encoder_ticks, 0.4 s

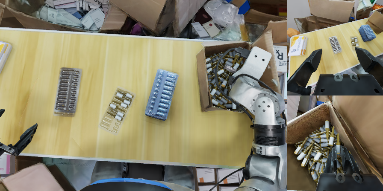R joints -29 -39 1 4 90 56 -64, 333 -266 86, 50 -26 -83, -45 -90 1, 9. L joints 35 44 73 -44 -42 64 -60, 166 281 207, 75 -32 -58, -37 -93 4, 82. Camera 113 -3 753, 22 1 -98, 4 -100 0
1723,1609,2055,2095,3076,2681,1324,9,2446,2553,2880,1548,1567,2774,1365,82

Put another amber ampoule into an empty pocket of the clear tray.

1729,1588,2039,2021,3140,2726,1285,3,2446,2553,2880,1548,1567,2774,1365,82
